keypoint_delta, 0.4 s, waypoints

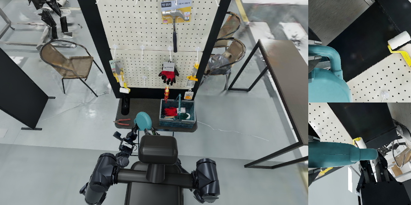R -45 1127 477, -57 -15 81, -70 -42 -57, 43. L -146 1200 534, 30 11 95, 56 -82 -8, 18. Camera 1374, 0 85 53, 100 0 0

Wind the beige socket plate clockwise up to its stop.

R500499500469482475529518524 L500499500508489499491514502
